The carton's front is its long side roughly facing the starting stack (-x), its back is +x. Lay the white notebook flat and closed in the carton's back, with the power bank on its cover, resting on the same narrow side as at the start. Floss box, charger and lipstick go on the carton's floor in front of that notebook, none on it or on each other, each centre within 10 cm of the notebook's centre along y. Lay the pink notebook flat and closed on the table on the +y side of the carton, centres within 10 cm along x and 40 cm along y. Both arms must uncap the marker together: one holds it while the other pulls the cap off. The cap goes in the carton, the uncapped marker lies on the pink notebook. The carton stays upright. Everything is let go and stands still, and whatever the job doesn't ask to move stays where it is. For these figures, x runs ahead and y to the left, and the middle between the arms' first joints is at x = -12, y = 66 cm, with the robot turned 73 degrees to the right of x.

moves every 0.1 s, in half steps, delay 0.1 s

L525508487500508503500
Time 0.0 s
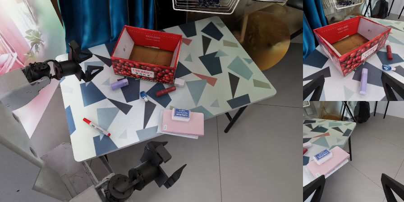C559 R521676308575535557560502420089e390667217 L446675403576534556560497420089e323667304

R498500506 L552520472502516507500
R498502506 L587526456504526511494
R499500504 L606536448503532512494
L615536447503534512493
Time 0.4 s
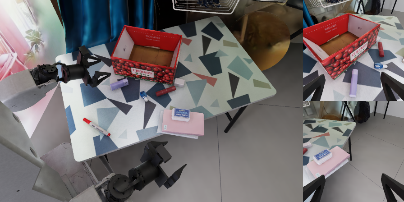C559 R521676308575535557560502420089e390667217 L460679395581538544547501412083e327670311

L616532449505534514500
L616530449503534515494
L618528450500532516500
L618528453499530514494
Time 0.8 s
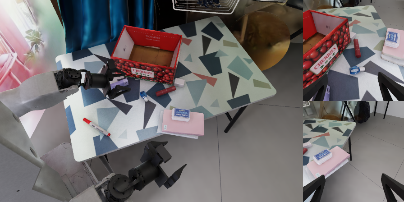C559 R521676308575535557560502420089e390667217 L483686382585546525525505403076e338674325

L619528451499532514500
L622528448498532516500
L623528449498532516500
L619526451496530515500e616496563
